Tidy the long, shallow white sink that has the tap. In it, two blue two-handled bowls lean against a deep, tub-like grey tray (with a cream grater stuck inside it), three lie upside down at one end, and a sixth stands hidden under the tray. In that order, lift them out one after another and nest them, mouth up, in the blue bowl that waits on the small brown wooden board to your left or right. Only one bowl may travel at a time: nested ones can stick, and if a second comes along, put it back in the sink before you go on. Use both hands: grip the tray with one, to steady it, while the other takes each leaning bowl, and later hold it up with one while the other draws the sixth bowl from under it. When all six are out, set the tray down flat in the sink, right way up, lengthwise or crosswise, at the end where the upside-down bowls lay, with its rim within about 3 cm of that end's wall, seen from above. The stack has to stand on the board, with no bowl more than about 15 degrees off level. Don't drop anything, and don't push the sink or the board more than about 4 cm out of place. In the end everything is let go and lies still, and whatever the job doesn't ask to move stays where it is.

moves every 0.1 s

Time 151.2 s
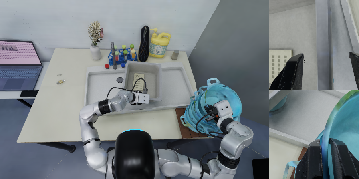C559 R589639311480553582590477537007e586643245 L520677338557576533490545411044e456645302

R501516502490501497494 L508516509
R501514501492501498494 L506514508
R501513501494501498494 L505511506
R502512500495501499494 L504510505
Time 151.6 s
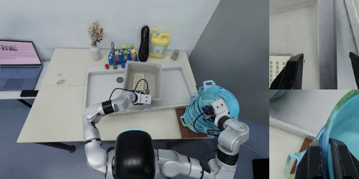C559 R588643312482560578590478538007e585642246 L523680340557575534491547412044e458648302

R501512500495501499494 L504509505
R501511500496500499494 L504509504
R500508500497500499494e499497496 L502507503
R500508500e499498495 L501507503
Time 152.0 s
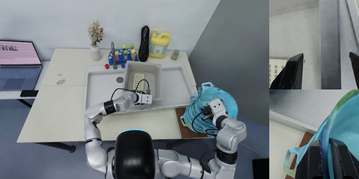C559 R589647312484565574589478539007e585642246 L525682341557575534491547412044e460649303

R500506499 L502507503
R499504499 L501506502
R499504499 L500504501
R500503499 L499503500
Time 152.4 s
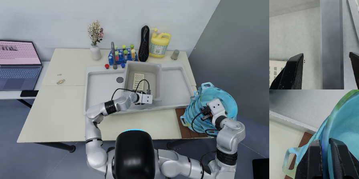C559 R589648312484564575589477539007e585642245 L525683342557575534491547412044e461649303

R500503498 L499503500
R500503498 L499503500
R500502499 L499503500
R500502499
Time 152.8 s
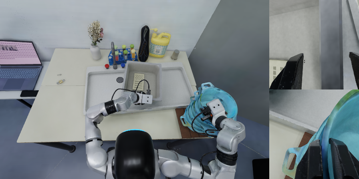C559 R589648312484564575589477539007e585642245 L525684342557575534491547412044e461650303

R500502499
hold
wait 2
R500499499499501501522 L500500500500500500460
R500496499499500501522 L500500500500500500460
